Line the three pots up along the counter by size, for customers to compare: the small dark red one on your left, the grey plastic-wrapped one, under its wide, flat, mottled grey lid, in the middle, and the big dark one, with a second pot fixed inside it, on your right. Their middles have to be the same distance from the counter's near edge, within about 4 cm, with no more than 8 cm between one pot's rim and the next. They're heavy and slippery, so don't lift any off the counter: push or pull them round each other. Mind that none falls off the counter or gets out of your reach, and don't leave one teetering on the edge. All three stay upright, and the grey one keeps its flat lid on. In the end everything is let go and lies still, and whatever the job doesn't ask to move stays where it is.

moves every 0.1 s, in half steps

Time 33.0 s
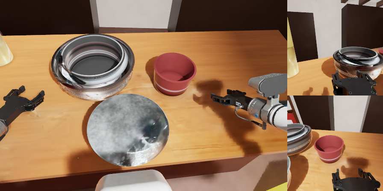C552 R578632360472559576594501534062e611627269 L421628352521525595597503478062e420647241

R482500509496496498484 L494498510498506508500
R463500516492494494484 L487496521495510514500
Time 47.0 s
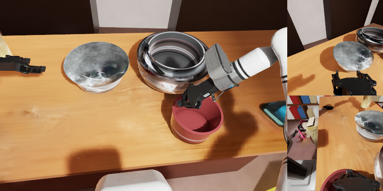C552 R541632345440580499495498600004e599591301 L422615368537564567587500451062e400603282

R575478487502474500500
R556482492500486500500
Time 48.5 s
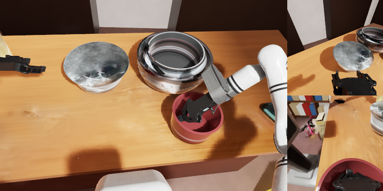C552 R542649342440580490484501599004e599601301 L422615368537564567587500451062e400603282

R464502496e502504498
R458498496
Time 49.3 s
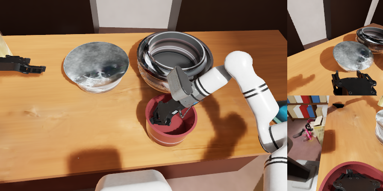C552 R517649338440579491487502599003e592604304 L422615368537564567587500451062e400603282

R398492490
R396492491500500502500
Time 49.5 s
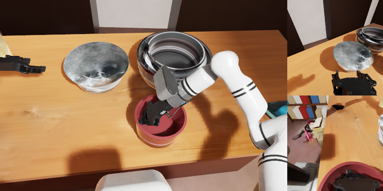C552 R508648337440580491488502599003e587604307 L422615368537564567587500451062e400603282

R396492491
R398492492500500504500
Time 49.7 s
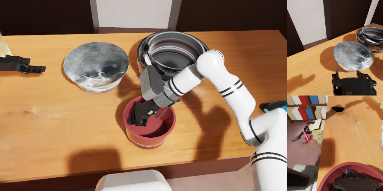C552 R496648336440579491488503599003e580604309 L422615368537564567587500451062e400603282

R398492492
R398492494
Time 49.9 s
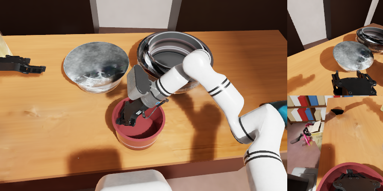C552 R489647336440579491489503599003e575603311 L422615368537564567587500451062e400603282

R396492493502500504500
R396492495e422498507
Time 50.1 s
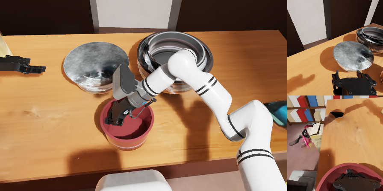C552 R477647335439579492489502599003e566602312 L422615368537564567587500451062e400603282

R398492496
R402492496502498504500 L514504493494492498460
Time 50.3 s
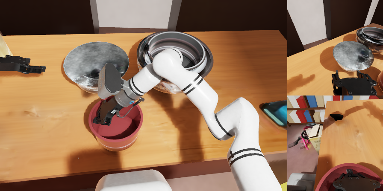C552 R467646335438578492489502599003e558601312 L422616368536565567588499453056e400603282

R406492500 L527508483486486495460
R428496501 L543514476478478495460
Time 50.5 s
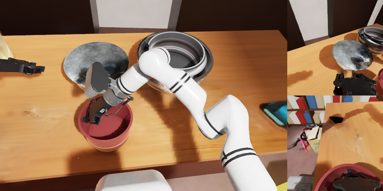C552 R461646336438578492489502599003e553599312 L424616366535567566590496457031e401603282

R446496500 L547516474472470493476
R488488499 L553514472472466493487
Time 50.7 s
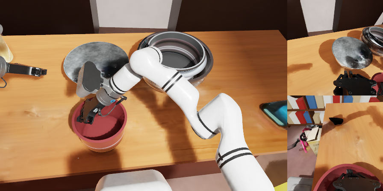C552 R456646336438578492489501599003e548597311 L429618363529573562594488469010e403602285

R516476497 L553512472470460491500
R530450499 L553512472472456491500e523460529
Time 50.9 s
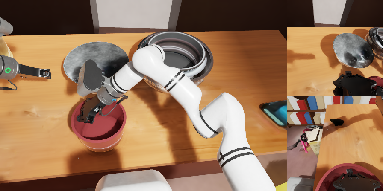C552 R457643335437578492488501599003e549597311 L433620360523579557597481487003e406600289

R532432503 L551510474474454491500e521454527
R550430506502510500500 L543504476478454495500
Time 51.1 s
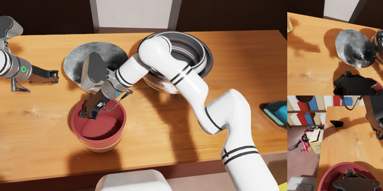C552 R461635335437577492490502599003e553593312 L439622357514585551596476512003e409595292

R574442509502518496500 L545504478480452495500
R603460517502530492500 L549508478482452495500
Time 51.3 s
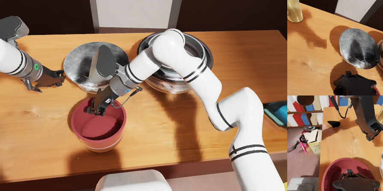C552 R470630335438579497498502600003e560592313 L443623354506588547591476533003e414591296

R617466519502542490500 L551512474482450495500e549460530
R621474521504550490500 L553512474484450495500e549458526
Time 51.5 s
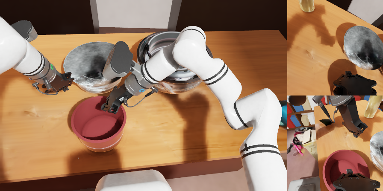C552 R478627336440580504510503599003e567591313 L447625352501591542585477548003e418589299

R617474521506552492500 L549506476488448497500
R613474519506552496500e577498483 L551510474490448500500
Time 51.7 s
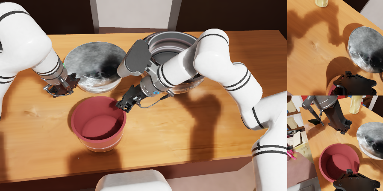C552 R492624338445582519534501594003e577590311 L452626349492593536569479569003e425584302

R611474519508552500500e573500479 L557512470492448500500
R613478517508550504500 L557512470494454500500
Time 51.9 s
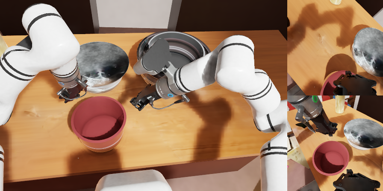C552 R503621340449580530551500586003e585590309 L457627346486594532554480582003e432580304

R617476517510550506500 L557512470496460502500
R609478517510542506500 L549512474496470502500
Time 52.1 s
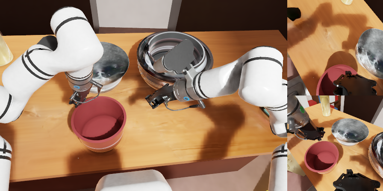C552 R512619341452578539563500578003e591589306 L461628344482594529543481588003e436578305

R598480512508532506500 L543510478498480502500
R574486509506522506500 L525506487500490502500
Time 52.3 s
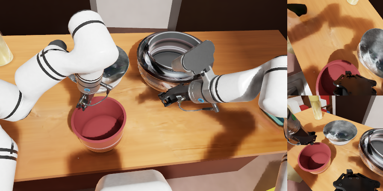C552 R523616342455575548572500569003e599590302 L465629341479594527535482592003e441577305

R556492506504514504500 L512502495e500476494
R530498503500506502500 Le492478494
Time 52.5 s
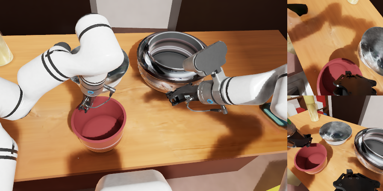C552 R527615343455574550575500567003e602590299 L466630340478594526536483592003e442575305

R512500503 L502494504
hold
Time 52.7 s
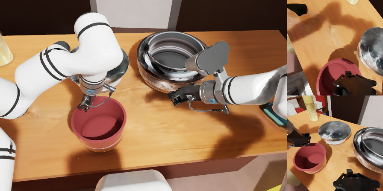C552 R528616343456574550575500566003e603591299 L466629341478594526535482592003e441574305

hold
hold
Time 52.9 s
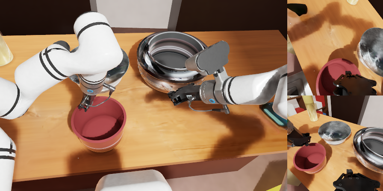C552 R528615343456574550575500566003e603591299 L466629341478594527535482592003e441574305

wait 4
L500522498498502500500
L500546498498504500500
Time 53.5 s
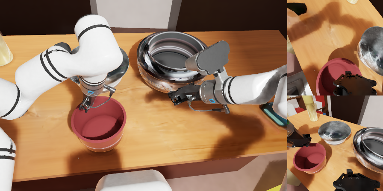C552 R528615343456574550575500566003e603590299 L467632341479594526536483592003e440576305

L498572496498506500500
L498584496496508498500e466528499
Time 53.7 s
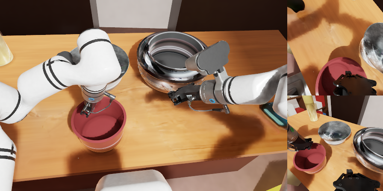C552 R528615343456574550575500566003e603590299 L467640340479594526539483591003e438579305

L486580497e458520494
L472560503
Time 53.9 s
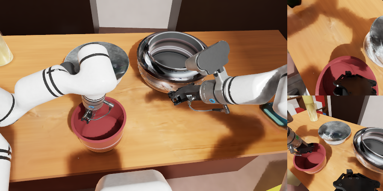C552 R528615343456574550575500566003e603590299 L466646340480595525540484590003e435581305

L458536506
L452518506
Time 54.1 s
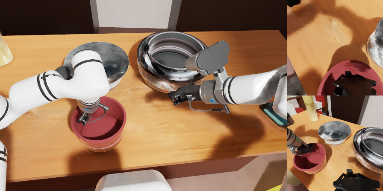C552 R528615343456574550575500566003e603590299 L461650341481595525540484590003e430584304

L454504508502498502500
L462498506e469484487
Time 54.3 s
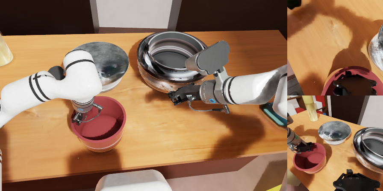C552 R528615343456574550575500566003e603590299 L458651341480595525540484590003e427584303

L452496506506498504500e461480480
L434494507508498506500
